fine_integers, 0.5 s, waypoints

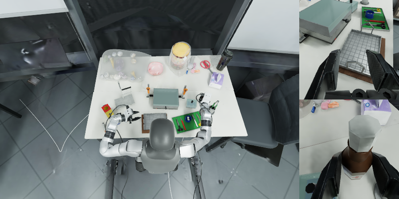R 430 -335 111, 85 -24 -47, -26 -96 2, 39. L 252 147 137, 38 -85 -37, -91 -40 -1, 36. Camera -173 44 1160, 47 3 -88, 5 -100 -1
43048,-33454,11140,25447,-3299,15337,3889,25234,14741,13662,18350,-12038,12502,3629

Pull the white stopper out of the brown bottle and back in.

37700,-23092,14089,28112,4974,16886,2552,29513,-1968,19277,15543,-12319,12409,3604
